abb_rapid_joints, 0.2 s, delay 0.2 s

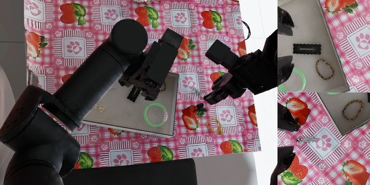R joints -40 -48 55 -107 -74 88 -19, 322 -236 77, 1 2 -100, 74 -67 0, 30. L joints -36 11 -49 -77 116 79 86, 336 19 77, 2 0 -100, -53 -85 -1, 44. Camera 154 212 858, 21 -25 -95, -8 -97 23
T_ROB_R: MoveAbsJ [-40.1,-48.0,55.2,-107.4,-74.0,87.8,-18.8], vmax, fine, tool0;
T_ROB_R: g_MoveTo 30.2;
T_ROB_L: MoveAbsJ [-36.1,11.2,-49.0,-76.7,115.7,78.7,86.5], vmax, fine, tool0;
T_ROB_L: g_MoveTo 43.5;

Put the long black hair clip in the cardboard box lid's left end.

T_ROB_R: MoveAbsJ [-43.8,-48.1,60.0,-105.9,-75.3,87.0,-18.7], vmax, fine, tool0;
T_ROB_R: g_MoveTo 29.4;
T_ROB_L: MoveAbsJ [-41.1,12.6,-57.3,-75.5,118.5,74.3,82.1], vmax, fine, tool0;
T_ROB_L: g_MoveTo 42.3;
